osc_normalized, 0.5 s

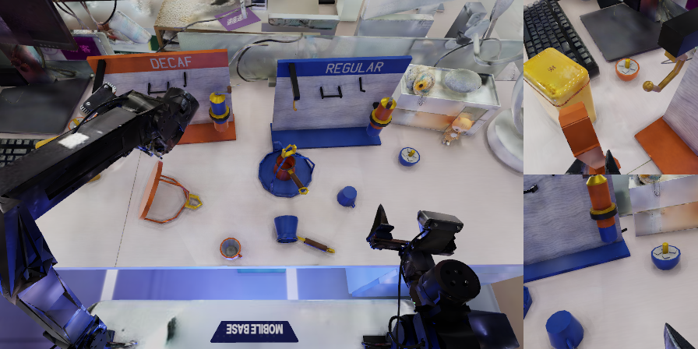R 240 -305 125, 98 -1 -20, -5 -98 -20, 87. L 388 301 184, 39 79 -48, 90 -45 -1, 11. Camera 0 -5 716, 48 -2 -88, 1 -100 2

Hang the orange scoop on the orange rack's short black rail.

[0.000, 0.000, 0.000, 0.000, 0.000, 0.000, -1.00, 0.043, -0.182, 0.046, 0.022, 0.016, -0.715, 1.00]
